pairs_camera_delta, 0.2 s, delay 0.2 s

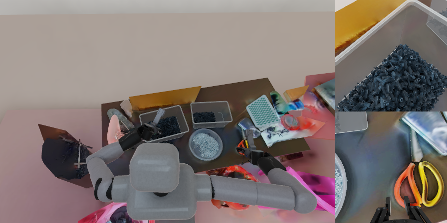R 500 253 1254, 4 3 100, 100 6 -5, 26. L -57 131 1322, 25 7 97, 87 43 -25, 5. Camera 1284, 0 -50 -87

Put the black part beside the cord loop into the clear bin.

R: position x=+0 y=+0 z=+0 rotation rx=-0.1 ry=+0.1 rz=+0.0 grip=+1 | L: position x=+2 y=-2 z=-2 rotation rx=+0.6 ry=+0.3 rz=+0.0 grip=+13
